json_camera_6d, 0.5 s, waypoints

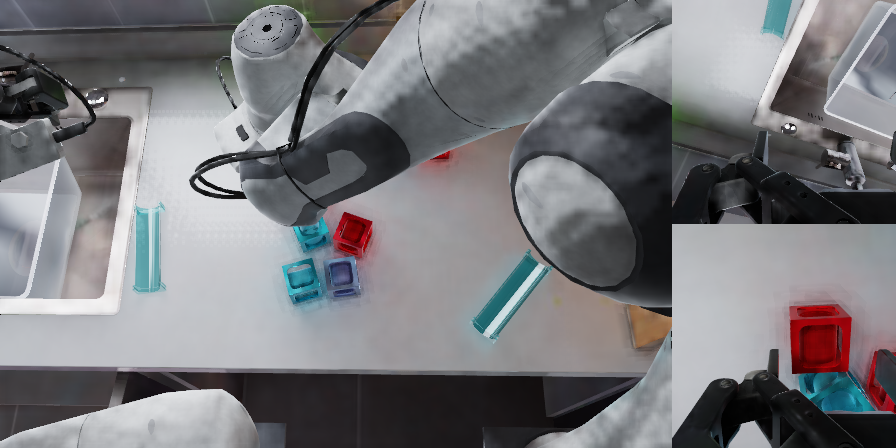R -41 -55 943, 7 38 92, 95 24 -18, 71. L -351 -99 712, -4 11 99, -93 36 -8, 88. Camera 912, -7 -38 -92
{"right": {"position": [-0.041, -0.055, 0.943], "rotation": [0.289, -0.892, 0.348, 0.954, 0.240, -0.177], "gripper": 0.071}, "left": {"position": [-0.351, -0.099, 0.712], "rotation": [0.369, 0.926, -0.086, -0.929, 0.362, -0.082], "gripper": 0.088}}

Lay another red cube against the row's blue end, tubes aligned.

{"right": {"position": [-0.042, -0.059, 0.949], "rotation": [0.250, -0.903, 0.350, 0.966, 0.210, -0.150], "gripper": 0.070}, "left": {"position": [-0.351, -0.100, 0.712], "rotation": [0.368, 0.926, -0.086, -0.929, 0.362, -0.082], "gripper": 0.088}}
